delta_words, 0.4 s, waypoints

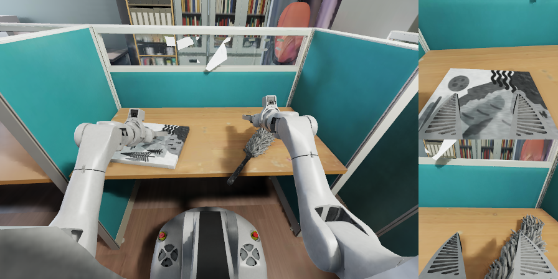R 247 436 744, 0 45 89, 100 -3 1, 119. L -262 492 664, 5 57 82, 100 0 -7, 119. Base. Camera 561, 1 62 78, 100 -2 0

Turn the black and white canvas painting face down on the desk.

R right 0 L left 5 down 6 near 8 tipnear 1
